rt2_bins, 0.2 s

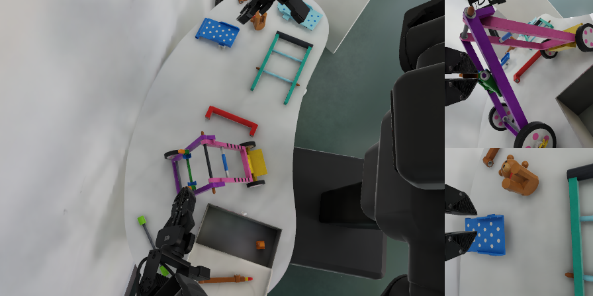R 403 -490 123, 44 -10 -89, 25 97 1, 24. L 435 112 181, 6 -90 -44, 75 33 -58, 8. Camera 329 160 963, 5 -23 -97, -98 -21 0

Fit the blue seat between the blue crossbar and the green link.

0 127 122 118 126 126 132 198 128 128 128 128 128 128 255
